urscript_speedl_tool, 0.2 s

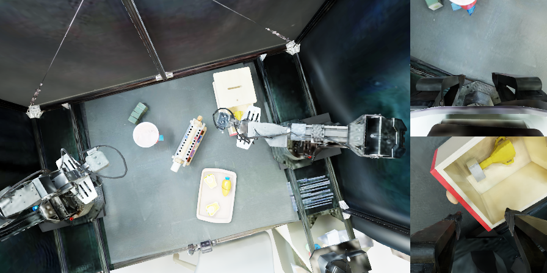R 168 877 119, 9 98 19, 29 -20 93, 43. L -359 749 -58, 8 99 7, 61 0 -79, 39. Camera 1002, 0 100 9, 100 0 0

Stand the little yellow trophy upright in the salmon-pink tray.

speedl(in_tool([0.040, 0.046, 0.009, 0.38, 0.03, 1.40]), a=5) # right
rq_move(69) # right
speedl(in_tool([0.000, 0.000, 0.000, 0.00, 0.00, 0.00]), a=5) # left
rq_move(87) # left
